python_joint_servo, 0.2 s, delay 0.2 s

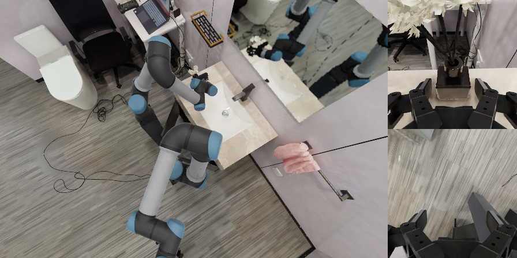R joints -320 -108 117 -99 -90 16, -187 -580 805, 0 -1 -100, -40 92 -1, 85. L joints -210 -61 118 -113 -43 -133, 510 321 557, 4 83 -56, 100 -4 1, 62. Camera 62 -388 1848, 15 25 -96, 86 -51 0
right.servo_j([-5.587, -1.890, 2.045, -1.730, -1.571, 0.284])
right.gripper.move(0.085)
left.servo_j([-3.661, -1.070, 2.061, -1.966, -0.745, -2.325])
left.gripper.move(0.062)

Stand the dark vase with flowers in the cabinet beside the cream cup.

left.servo_j([-3.646, -1.055, 2.067, -1.992, -0.735, -2.306])
left.gripper.move(0.024)
